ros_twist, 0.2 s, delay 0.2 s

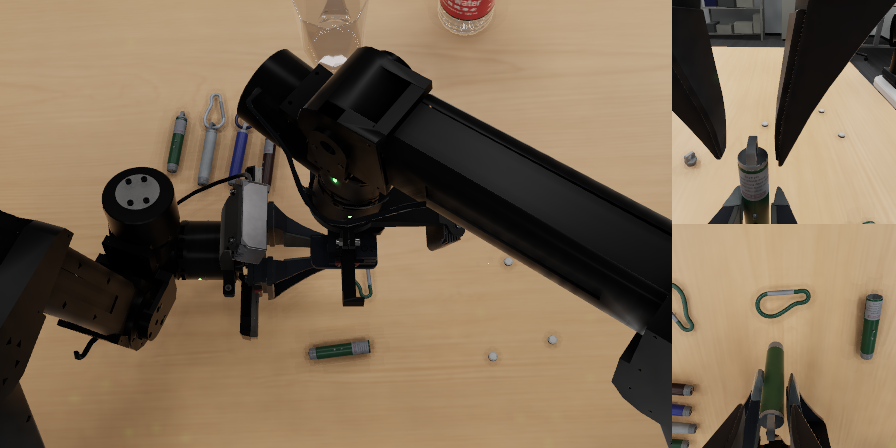R 266 32 114, 0 11 -99, -100 0 0, 20. L 263 41 75, -1 -100 -9, -100 1 0, 12. Camera 0 2 864, 35 4 -94, -2 -100 -5

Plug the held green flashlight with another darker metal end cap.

right_twist: {linear: {x: 0.002, y: 0.000, z: -0.002}, angular: {x: 0.01, y: 0.00, z: 0.00}}
right_gripper: {position: 0.021}
left_twist: {linear: {x: 0.000, y: 0.000, z: 0.000}, angular: {x: 0.00, y: 0.00, z: 0.00}}
left_gripper: {position: 0.000}
